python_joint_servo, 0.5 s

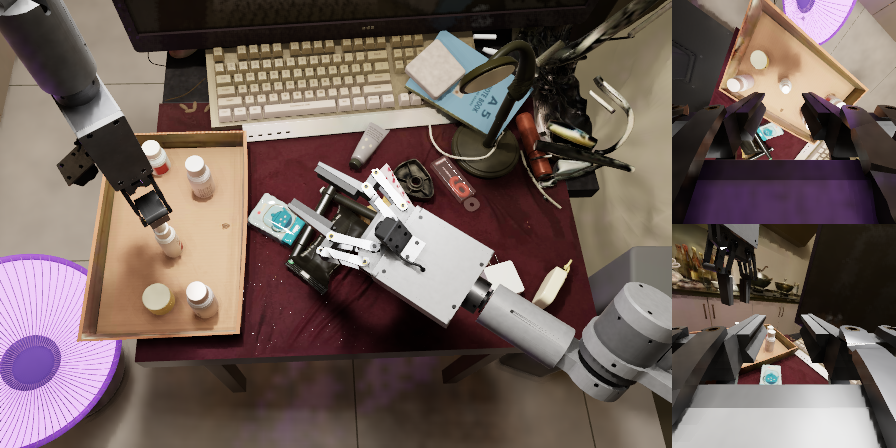R joints 115 -86 -125 -71 -33 -3 43, 479 52 183, 62 78 -8, 77 -60 21, 39. L joints -26 73 74 -86 25 -32 26, 484 246 168, -1 0 -100, 84 54 -1, 42. Camera 193 61 756, 40 -5 -92, -5 -100 4
right.servo_j([2.004, -1.506, -2.176, -1.241, -0.578, -0.053, 0.752])
right.gripper.move(0.039)
left.servo_j([-0.456, 1.279, 1.292, -1.504, 0.441, -0.563, 0.447])
left.gripper.move(0.042)

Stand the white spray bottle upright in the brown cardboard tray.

finish()
